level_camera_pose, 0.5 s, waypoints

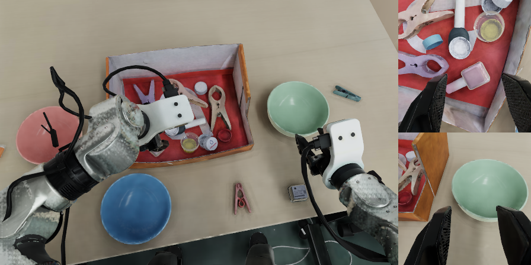R 202 538 233, -24 48 85, 96 0 27, 40. L -71 556 250, 27 91 31, 32 22 -92, 49. Camera 665, 0 91 41, 100 0 0
R550635308476548585596500527040 L482639313527591531532522408049

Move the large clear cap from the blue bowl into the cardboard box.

R550635308476548585596500527041 L464635305528569567581521444050
